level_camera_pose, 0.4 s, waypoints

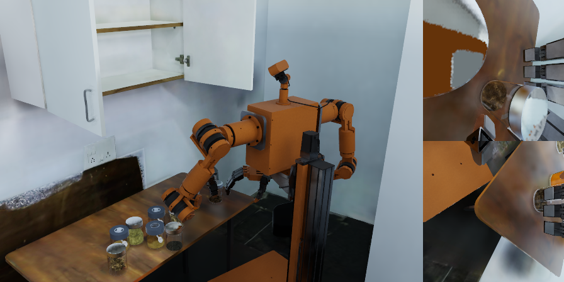R 221 1090 2043, 0 98 -17, 62 -13 -78, 114, tips -129 -30 147, -226 -162 111, -205 -196 107, -176 -221 96. L 0 1056 2037, 13 99 -5, -40 10 91, 89, tips -133 48 138, -182 150 125, -157 179 123, -127 200 113. Base. Head 28 33. Camera 1128, 0 34 94, 100 0 0
R555772761500598483562487422114t500500500i500500500m500500500r500500500 L500764759513599495460510591089t500500500i500500500m500500500r500500500 B500500500 E500500

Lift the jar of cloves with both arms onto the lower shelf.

R555772761500598483561486422114i501501501m501501501r501500501 L500765759512599494461511591088r499501500
